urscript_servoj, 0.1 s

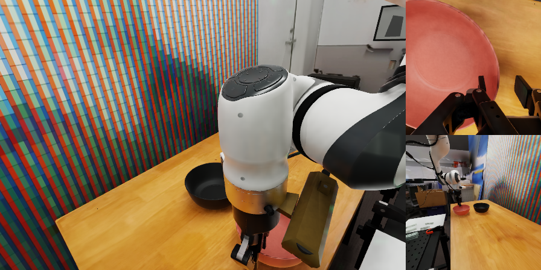R joints 30 33 25 -118 -30 140 61, 339 454 60, 3 -11 -99, -27 96 -11, 42. Camera 177 685 454, 71 -55 -44, -64 -76 -8
servoj([0.5199, 0.5674, 0.4349, -2.0520, -0.5280, 2.4424, 1.0654])
rq_move(134)

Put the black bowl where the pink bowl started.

servoj([0.4988, 0.5184, 0.4647, -2.0535, -0.4901, 2.3965, 1.0339])
